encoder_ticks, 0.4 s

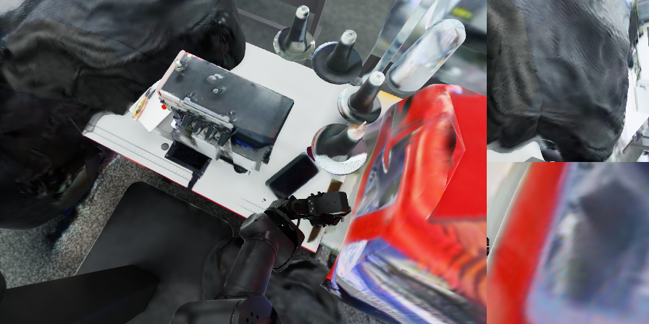R joints -12 -29 36 -44 -72 -25 -45, 428 -566 17, 43 -76 -49, -87 -49 0, 0. L joints 24 8 24 -152 -19 71 -54, 363 334 307, 80 -20 -57, -26 -97 -2, 107. Camera 220 -345 783, 26 13 -96, 44 -90 0
1914,1718,2453,1542,1231,1765,1537,0,2316,2139,2327,315,1837,2852,1433,107

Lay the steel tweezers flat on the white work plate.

1897,1733,2451,1585,1232,1760,1559,0,2316,2139,2327,315,1837,2852,1433,107
